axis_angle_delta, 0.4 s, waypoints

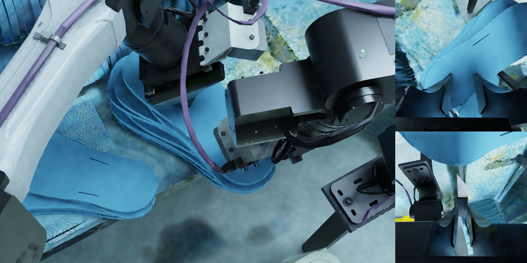R 97 -195 194, 25 -14 -96, 96 -4 26, 17. L 216 -60 181, -24 -46 -86, -90 44 1, 40. Camera -80 89 804, 34 -19 -92, -48 -88 1

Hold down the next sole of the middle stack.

right position: 2.6 -7.2 -0.1; rotation: 0.57 0.61 -0.54 8.9; gripper: 1.1
left position: 0.0 -0.1 -0.2; rotation: 0.95 -0.13 0.28 1.5; gripper: 4.0
